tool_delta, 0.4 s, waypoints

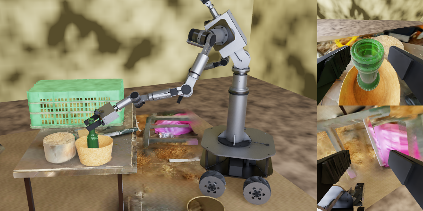R 187 937 2709, -33 94 9, 24 0 97, 72. L -374 682 1561, -83 45 -32, -36 0 93, 72. Base. Camera 890, 0 34 94, 100 0 0

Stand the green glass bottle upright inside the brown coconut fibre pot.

R500500500500500500500 L499501474500501500500 B500500500
